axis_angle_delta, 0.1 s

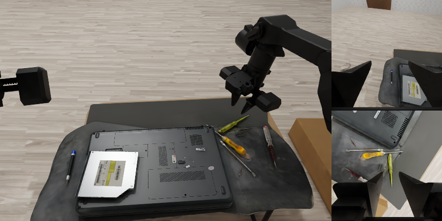R 433 -231 103, -5 18 -98, 93 38 2, 37. L 357 311 288, 77 -1 -64, 1 -100 2, 86. Camera -42 64 583, 71 -11 -70, -15 -99 0

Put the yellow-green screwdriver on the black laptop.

right position: 0.5 0.4 -0.9; rotation: 0.05 0.26 0.96 6.2; gripper: 3.4
left rotation: 0.03 -1.00 -0.01 0.1
